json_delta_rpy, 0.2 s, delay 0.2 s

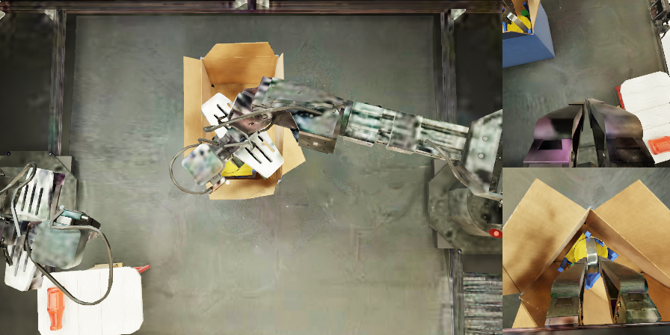R 81 37 155, -21 29 -93, 72 69 5, 11. L -44 234 259, -7 -47 -88, -98 17 -1, 0. Camera -11 -10 848, 10 1 -99, 1 -100 -1

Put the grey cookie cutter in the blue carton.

{"right": {"position": {"x": -0.2, "y": 0.0, "z": -0.3}, "grip": 0.00}}
